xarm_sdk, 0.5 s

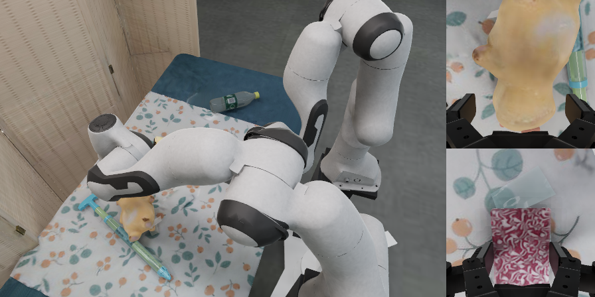R 300 -29 34, 0 1 -100, -86 52 0, 53. L 668 133 143, 3 2 -100, 57 82 3, 85. Camera 220 535 1068, 18 -57 -80, -95 -30 0
right.set_servo_cartesian([300.3, -28.7, 34.5, 179.9, 0.4, -121.1])
right.set_gripper_position(526)
left.set_servo_cartesian([668.2, 132.8, 143.2, 178.3, 0.8, 145.4])
left.set_gripper_position(848)

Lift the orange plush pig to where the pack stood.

right.set_gripper_position(424)
left.set_servo_cartesian([676.3, 135.6, 146.8, 179.8, -0.2, 140.6])
left.set_gripper_position(850)
